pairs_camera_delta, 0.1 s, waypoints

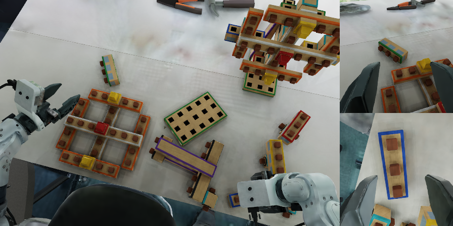R 203 190 591, -24 34 91, -9 -94 33, 54. L -250 -51 608, 51 -63 59, 85 48 -21, 56. Camera 687, 0 -38 -92

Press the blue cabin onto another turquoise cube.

R: position x=+2 y=+10 z=+5 rotation rx=-2.1 ry=+1.3 rz=-4.8 grip=+1 | L: position x=+0 y=-1 z=+0 rotation rx=+0.3 ry=-0.1 rz=+0.0 grip=-1
